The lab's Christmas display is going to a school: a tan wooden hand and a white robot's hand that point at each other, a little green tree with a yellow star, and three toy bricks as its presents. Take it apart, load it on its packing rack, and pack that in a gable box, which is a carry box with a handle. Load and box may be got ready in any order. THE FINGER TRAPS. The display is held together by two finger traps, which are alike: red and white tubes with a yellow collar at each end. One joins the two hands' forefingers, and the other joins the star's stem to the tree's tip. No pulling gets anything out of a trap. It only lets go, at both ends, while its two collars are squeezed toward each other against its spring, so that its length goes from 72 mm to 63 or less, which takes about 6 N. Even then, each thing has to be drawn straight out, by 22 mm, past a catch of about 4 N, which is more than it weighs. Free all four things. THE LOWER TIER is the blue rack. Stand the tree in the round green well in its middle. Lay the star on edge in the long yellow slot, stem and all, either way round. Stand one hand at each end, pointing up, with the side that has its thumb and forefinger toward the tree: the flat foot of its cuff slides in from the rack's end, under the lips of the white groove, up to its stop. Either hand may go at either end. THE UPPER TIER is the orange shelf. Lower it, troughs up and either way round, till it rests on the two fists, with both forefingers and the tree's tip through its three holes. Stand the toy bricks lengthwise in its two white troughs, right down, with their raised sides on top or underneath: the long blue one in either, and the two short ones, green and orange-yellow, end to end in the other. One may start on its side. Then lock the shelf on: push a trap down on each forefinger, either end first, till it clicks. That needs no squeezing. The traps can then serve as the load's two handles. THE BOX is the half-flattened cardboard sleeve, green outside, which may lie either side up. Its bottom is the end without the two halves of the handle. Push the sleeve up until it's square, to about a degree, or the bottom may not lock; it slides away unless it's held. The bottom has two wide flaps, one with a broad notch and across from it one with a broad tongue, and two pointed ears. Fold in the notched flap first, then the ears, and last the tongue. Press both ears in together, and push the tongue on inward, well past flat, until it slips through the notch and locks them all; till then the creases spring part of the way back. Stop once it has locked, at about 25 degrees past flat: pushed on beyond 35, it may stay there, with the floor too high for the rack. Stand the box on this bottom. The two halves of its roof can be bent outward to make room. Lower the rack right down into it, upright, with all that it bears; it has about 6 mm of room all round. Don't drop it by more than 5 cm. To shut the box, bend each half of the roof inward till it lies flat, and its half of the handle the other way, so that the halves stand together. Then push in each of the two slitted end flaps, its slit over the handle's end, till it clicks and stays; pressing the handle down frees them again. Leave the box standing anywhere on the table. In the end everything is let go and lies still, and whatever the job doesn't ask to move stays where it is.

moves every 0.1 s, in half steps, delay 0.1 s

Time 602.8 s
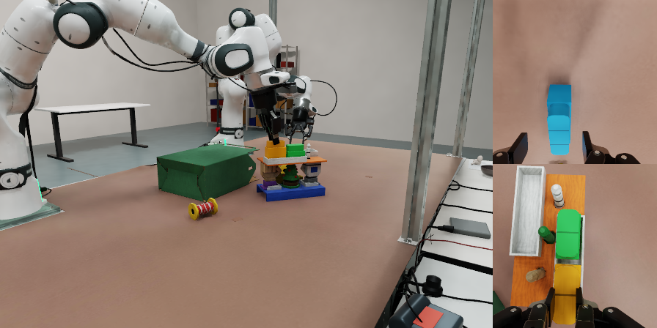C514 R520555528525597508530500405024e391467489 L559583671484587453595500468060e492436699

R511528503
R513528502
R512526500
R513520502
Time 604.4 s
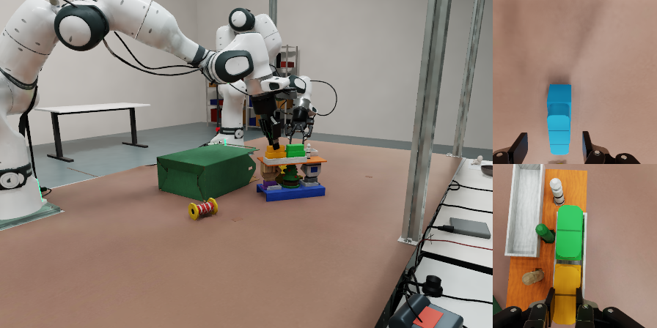C514 R520559529525596509530501405024e392469489 L559584670484586452595500469060e493436699

R503504501500500500514 L490562469
R503504501500500500514 L492556475501506497500
R503504501500500500508 L496544482501506497500
R496474498 L500532488501506497500
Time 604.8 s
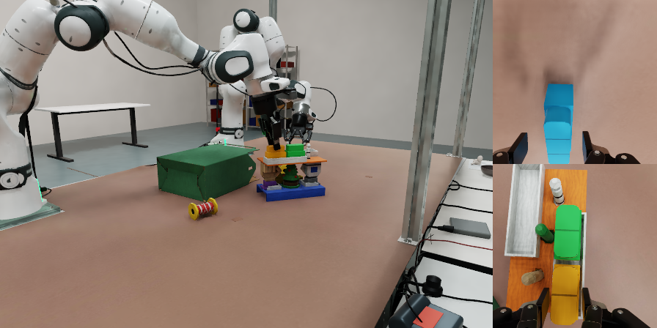C514 R520559529525596509530501405038e392469489 L557590666483586452595502469060e499437700

R488442496 L505522492500504496500
R480414494 L506516494501504495500
R458408481497498507523 L504514495501504495500
R435414470495494515523 L504512495501504495500
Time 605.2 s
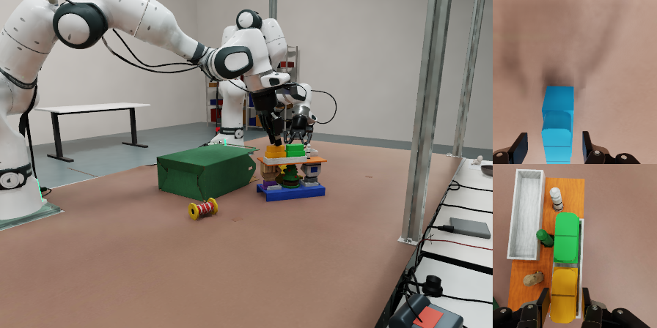C514 R521554528527596508530500405038e390467489 L557592665482586452595502468060e502438701

R415456461492490526523 L504512495501504495500
R406496457491488531509 L505512497501504495500
R409522459492488533500 L503512498501504495500
R409538462492486533500 L503512498501504495500
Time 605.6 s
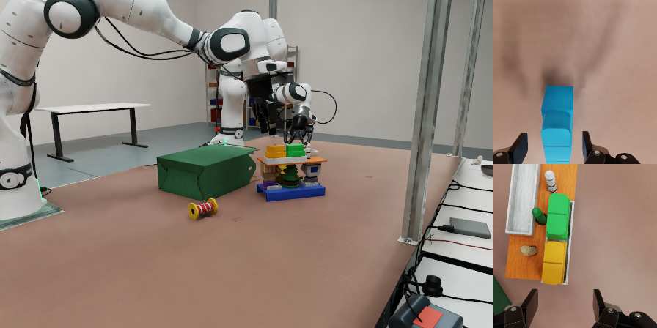C514 R513548521518598502535496406061e387462488 L557592665482586452595502468060e502438701

R409540462490486534500 L503512498502504496500
R417534464491486531500 L503512498502504496500
R418534461489486532500 L503512498502504496460
R417536457487484532500 L503512498502504496460
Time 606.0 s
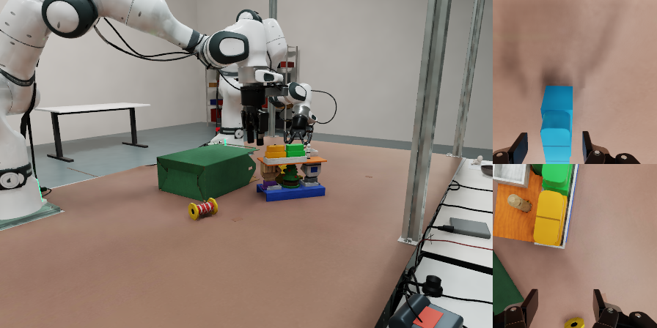C514 R503555515503600497543496410061e387462487 L557592665482586452595502468060e502438701

R426534459485486530500 L503512498502504496460
R427540458484486531500 L503512498502504496460
R426544456482484532500 L501512497502504496476
R435540462483486529500 L499512498501502497476
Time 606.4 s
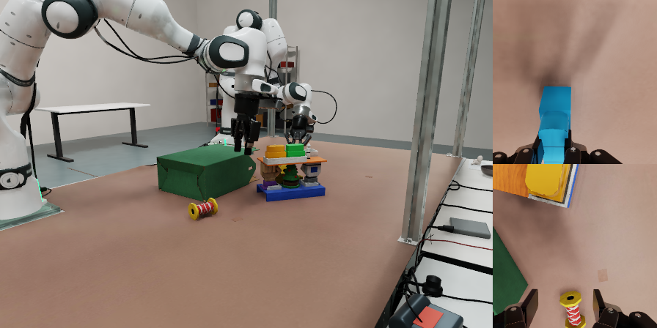C514 R492561509489599491550497413061e387463487 L557592665482586452594501467024e502438701

R433542463483484529500 L498512501501502497476
R429542461481482530500 L498512501
R434534465482484528500 L498512501
R433538463482486528500 L498512501
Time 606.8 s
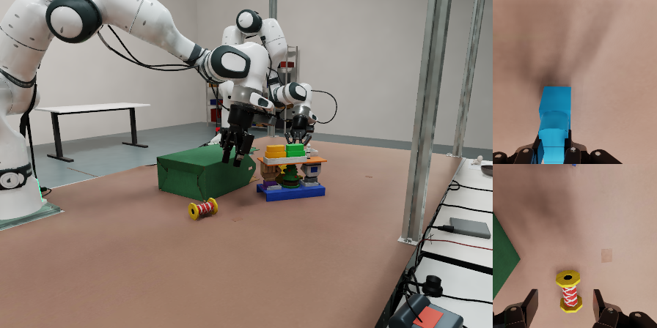C514 R483569503476596482557498418061e389465488 L558592664483586452594500466024e502438701

R434542461483486527500 L498512501
R439538462484486524500 L498512501
R445550463487490517500 L499484498
R448558464491494512500 L498456497502502499490
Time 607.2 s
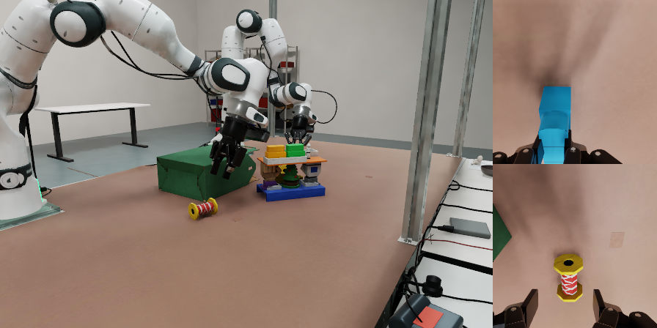C514 R475577498467591474562500422061e391467488 L558592664483586452594500466024e502438701

R450564465494496509500 L499430494
R465546474496496505500 L494418471502512499490
R478524483 L490418452504520500490
R489504490 L485426437507526500490
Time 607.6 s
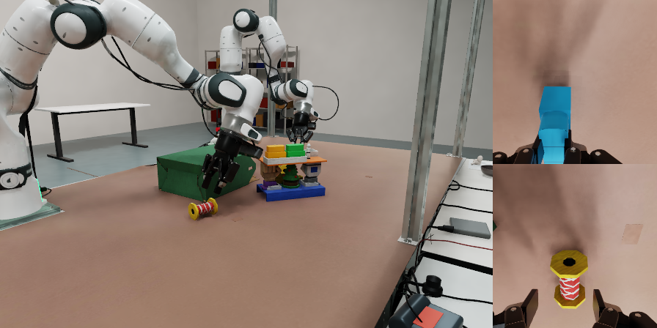C514 R469586494464588471564501423061e392469487 L559586661482585451593499463024e498437699

R494492494 L484436428507528500490
R497490495 L485444425505530501490
R497490495 L486450427507530503490
R497490495 L489460451505522504490
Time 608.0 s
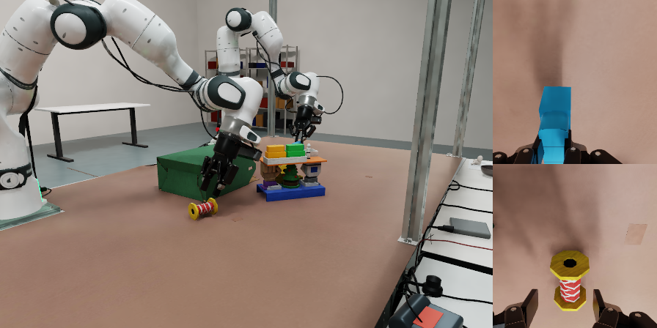C514 R468587494463588471564501423061e392469487 L558578648476586455587498450024e492436696

R497490495 L490462450505522504490
R497490495 L491462447505524504490
R495490496 L491460435505528504490
R495490496 L494468448505522504490
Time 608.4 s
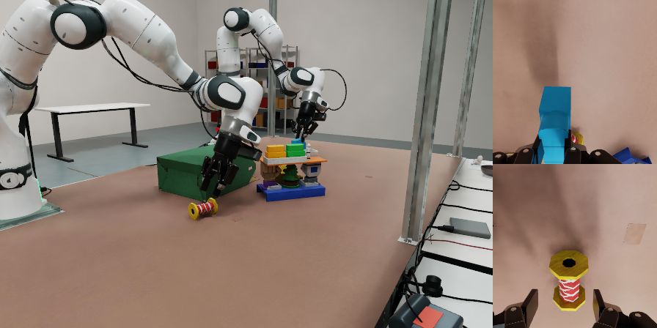C514 R468587494464588470564501423061e392469487 L557572637471586458580497440024e492436694

R493492497 L493468443505524504490
R493492497 L494470440506524506490
R493494497 L494466433506528506490
R492494498 L498472447506522506490
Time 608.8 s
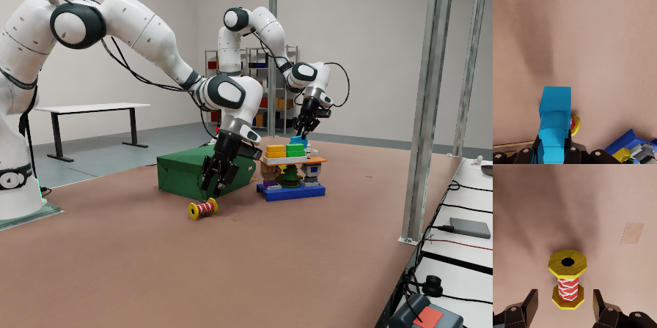C514 R469586494464588470564500423061e392469487 L556568626467586462571497430024e493436693

R493494500 L498470443505520504490
R493494500 L497470441505522504490
R493494500 L494466433507524503490
R493494500 L497472448508520505490
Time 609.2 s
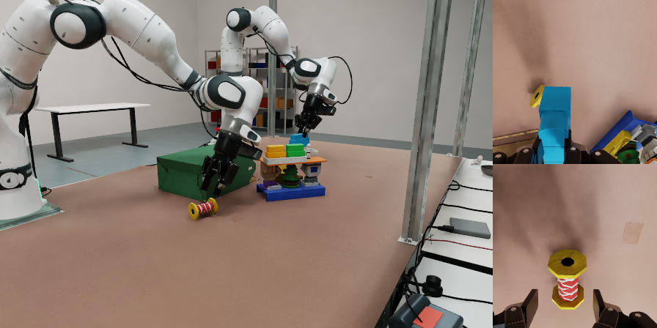C514 R469586494464588470564500423061e392469487 L555563615463586466563497422024e498437692

R493494500 L497472445508518505490
R493494500 L498472443508518505490
R493496500 L497468434507520503490
R495498499 L499474449507516503490
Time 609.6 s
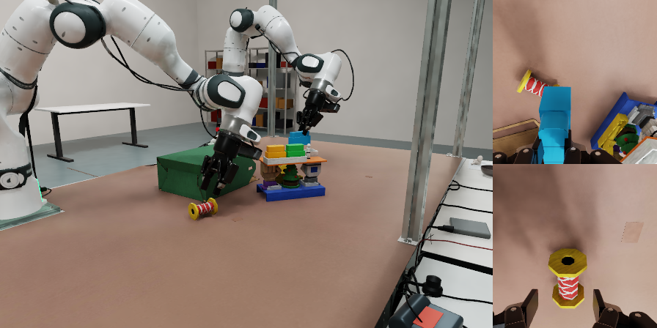C514 R468586494464588470564500423061e391468487 L554559604459587471555497416024e503439691

R496498498 L497472445507516503490
R497500499 L499472444507516503490
L498468436507516503490
L499474449507512503490
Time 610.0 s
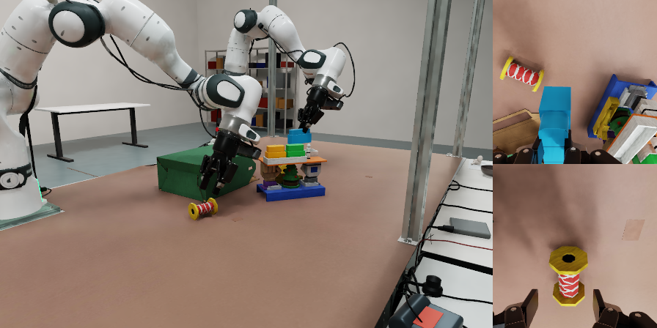C514 R468586493464588470564500423061e391468487 L552555593457586474547497412024e508441689

L497474445507512503490
L498474443508512502490
L497470434508514502490e541530463
L499476449508510502490e534526467
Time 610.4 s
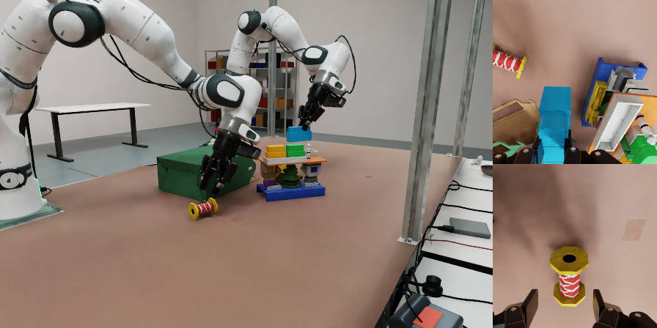C514 R468586494464588470564500423061e391468487 L550551582455586476542497409024e514445686

L502476445510510501490
L504476446509510499490
L504472437509510499490
L509478453509508499490
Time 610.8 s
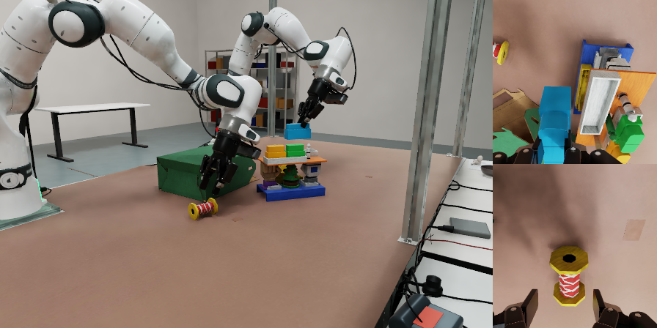C514 R468586494464588470564500423061e391468487 L547547570453586479536497407024e518448680

L506480449509508499490
L508482444509510499490
L506480438509510499490
L511486456509508499490
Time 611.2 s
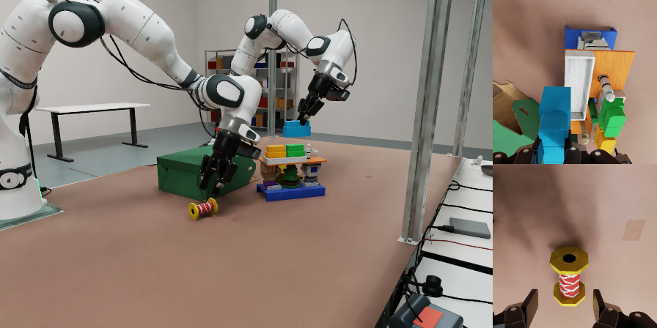C514 R468586494464588470564500423061e391468487 L544543560452586481531497405024e522453675

L513512468509506499490
L518532484510504496490
L520538495510502496490
L521538504510500496490
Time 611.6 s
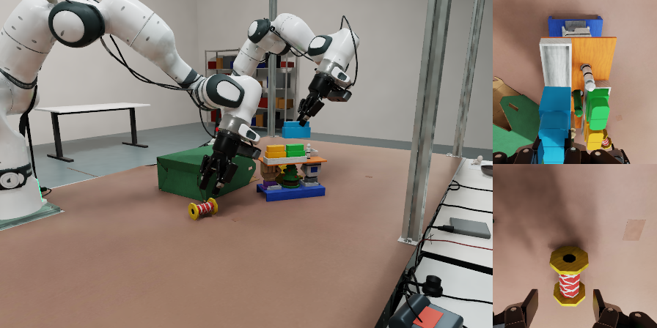C514 R468586494464588470564500423061e391468487 L543544552450585483528497404024e525459669

L521534508509498495490
L523530511509498495490
L523526511507498493490
L522524510505498492490
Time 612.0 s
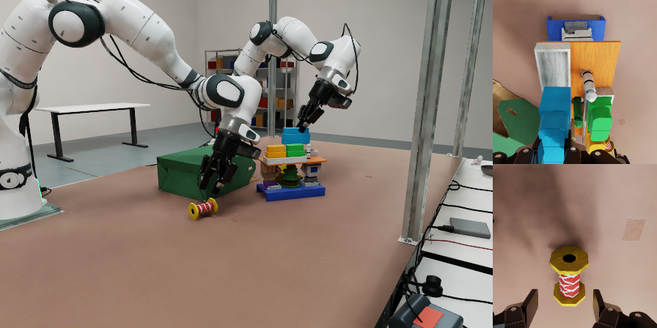C514 R468586494464588470564500423061e391468487 L543549552449585485527499404024e527462667

L522524510505498492490
L521524511505498492490
L520526514506500491490
L519522516506500491490
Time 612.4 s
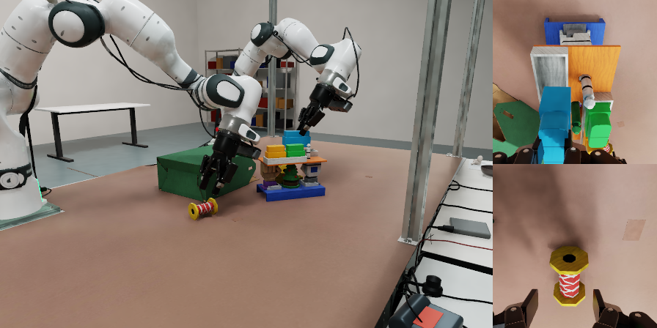C514 R468586494464588470564500423061e391468487 L543552551449584484528499404024e528463667

L518518517506500491490
L518512517506500491490
L518510517506500491490
L519508516506500491490
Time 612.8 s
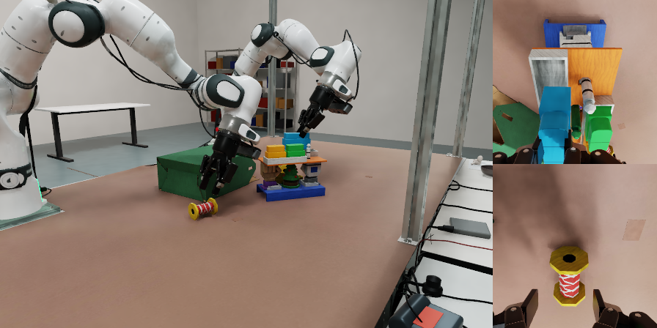C514 R468586494464588470564500423061e391468487 L543553551449584484528499404024e528463666

L519508516506500491490
L519508516506500491490
L519508516505500492490
L519508516505500492490
L516504514506500494490
L513504513504500495490
L512502512504500495490
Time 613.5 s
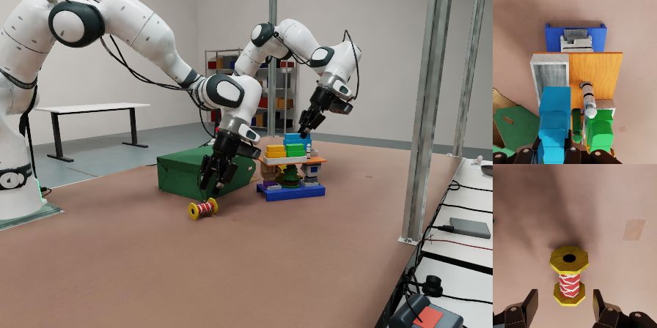C514 R468586494464588470564500423061e391468487 L544554552450585485527499404024e528463666

L512502512504500495490
L506502510506498494490
L501504509506498494490
L496504509505496492490
L494506509506494491490
L498510513506496491490
L500510516507496493490
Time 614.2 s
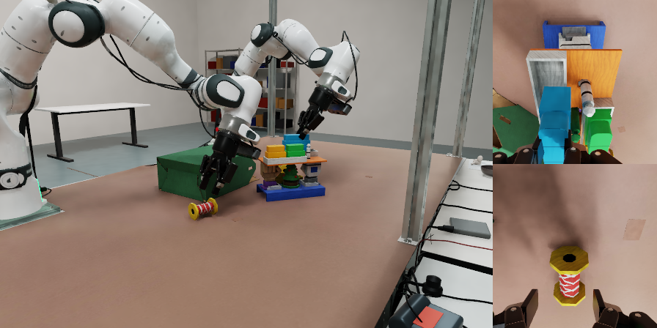C514 R468586494464588470564500423061e391468487 L542555550450585485528499404024e528463666

L507506519506496494490
L510504520505498492490
L511500519505498492490
L511500519505498492490
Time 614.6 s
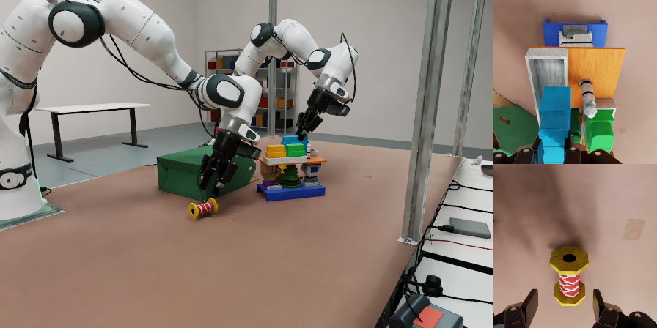C514 R468586494464588470564500423061e391468487 L542556550451586485529499404024e528463666

L510500520506498494490
L510500520506498494490
L510500520506498494490
L510500520506498494490
L510500520506498494490
L510500520506498494490
L508500516504498495490
L504500514
L502502511
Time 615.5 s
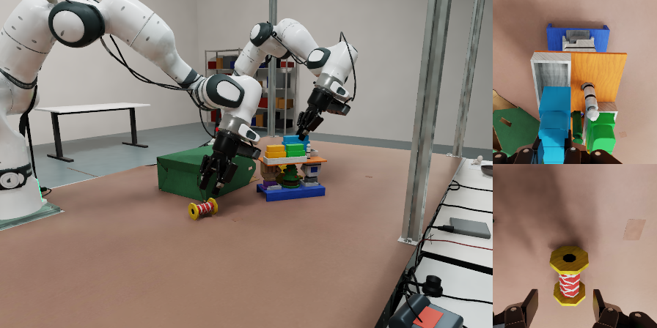C514 R468586494464588470564500423061e391468487 L543555551452587486530501404024e527462666

L502502508
L501502506
L501502506
L502502508
L502502511
L502508511
L502514511
L502516511
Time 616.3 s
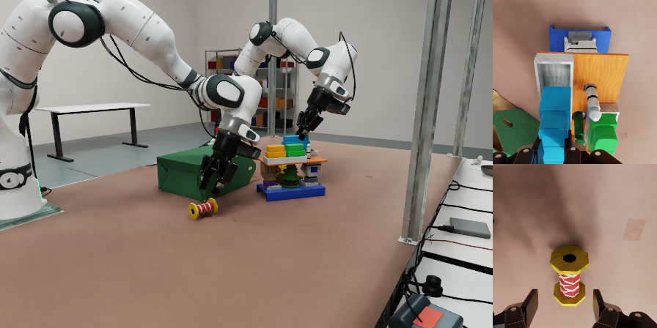C514 R468586494464588470564500423061e391468487 L543555552453587486530501405024e527462666

L501522509
L502528508
L502530508
L502536508
L500500500
hold
hold
hold
L499500505
L499500510
L499500510
L499500510
L498506508
L500512507
L500514507
L499520505
L500526504
L500528504
L500534504
L500540504
L499542503
L500500500
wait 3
L499498503
L500496507
L500496507
L500496507
L500496507
L500496507
L499496505
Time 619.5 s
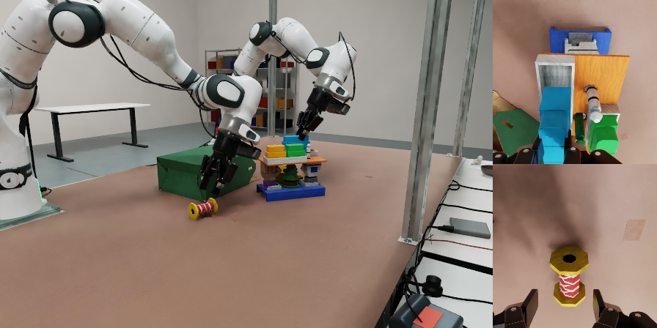C514 R468586494464588470564500423061e391468487 L543556552453587486530501405024e527461667

L498496504
L498496501
L497496499
L497498499
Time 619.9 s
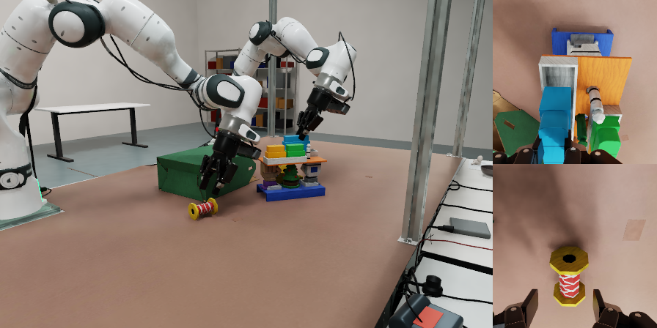C514 R468586494464588470564500423061e391468487 L543556553454588486530501405024e526461667

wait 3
L499498498
L500498496
L499500494
L499504494
L499506494
L499510494
L499512494
L500510493
L500510493
L500510493
L500510493
L502510492
L502508492
L502508492
L502508492
L502508492
L502508492
L503510489
L503510486
L503514486
L503518486
L503518486
